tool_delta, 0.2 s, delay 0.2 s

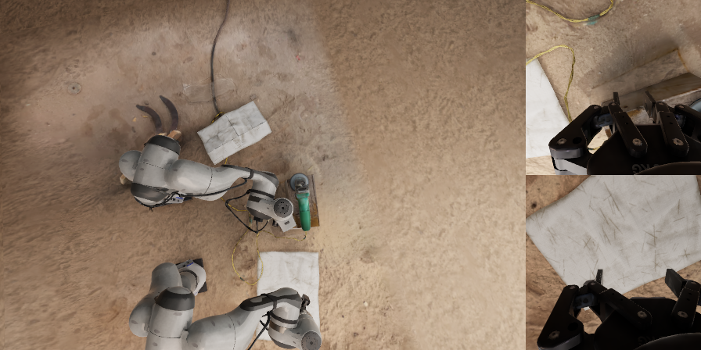R 154 1218 -387, -1 100 -1, 50 1 87, 87. L 73 1224 45, 0 100 -1, 28 1 96, 39. Camera 1406, 0 98 19, 100 0 0

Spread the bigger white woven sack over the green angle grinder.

R479451506500500489501 L470455511500500492499
